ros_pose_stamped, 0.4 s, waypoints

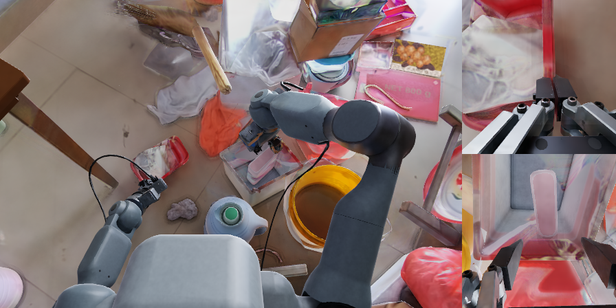R 534 -161 276, 9 -10 -99, 77 63 1, 67. L 474 238 55, 64 -18 -74, -68 -57 -46, 2. Camera 39 -39 1431, 37 0 -93, 1 -100 0
right_pose: {position: {x: 0.5341, y: -0.1611, z: 0.2759}, orientation: {x: 0.427, y: 0.901, z: -0.025, w: 0.063}}
right_gripper: {position: 0.0671}
left_pose: {position: {x: 0.4744, y: 0.2382, z: 0.0554}, orientation: {x: -0.815, y: 0.456, z: -0.348, w: 0.085}}
left_gripper: {position: 0.0024}

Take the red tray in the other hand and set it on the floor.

right_pose: {position: {x: 0.5336, y: -0.1612, z: 0.2750}, orientation: {x: 0.424, y: 0.903, z: -0.028, w: 0.062}}
right_gripper: {position: 0.0674}
left_pose: {position: {x: 0.4741, y: 0.2405, z: 0.0448}, orientation: {x: -0.815, y: 0.456, z: -0.347, w: 0.087}}
left_gripper: {position: 0.0000}
